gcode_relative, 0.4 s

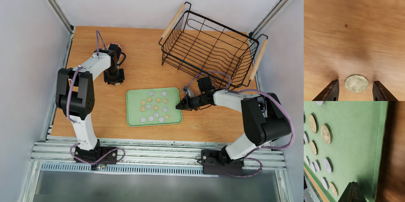R 250 -95 13, -9 74 -67, 7 -67 -74, 0. L 379 243 16, -3 1 -100, 19 -98 -1, 35. Camera 16 48 823, 31 0 -95, 3 -100 1

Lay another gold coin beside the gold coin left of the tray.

T1 G91 G1 X-0.2 Y0.0 Z0.0
T2 G91 G1 X-33.4 Y-72.4 Z24.8 A0.0 B-0.1 C-17.1 S44.0
